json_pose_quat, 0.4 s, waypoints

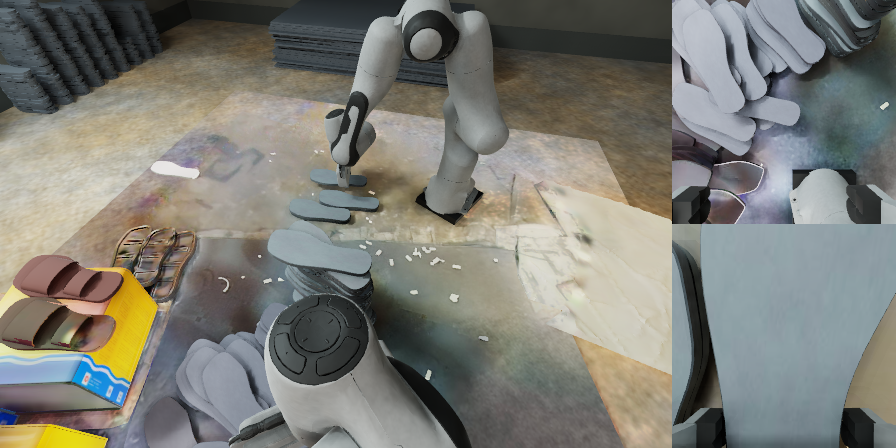R 382 -485 32, -18 -3 -98, 15 -99 1, 62. L 201 386 342, -1 3 -100, -79 -61 -1, 78. Camera 169 457 832, 18 -64 -74, -96 -27 0
{"right": {"position": [0.382, -0.485, 0.032], "rotation": [0.010, 0.993, 0.076, -0.092], "gripper": 0.062}, "left": {"position": [0.201, 0.386, 0.342], "rotation": [0.010, -0.897, 0.442, 0.010], "gripper": 0.078}}

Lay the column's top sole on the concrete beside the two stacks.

{"right": {"position": [0.383, -0.487, 0.006], "rotation": [0.008, 0.993, 0.076, -0.090], "gripper": 0.045}}
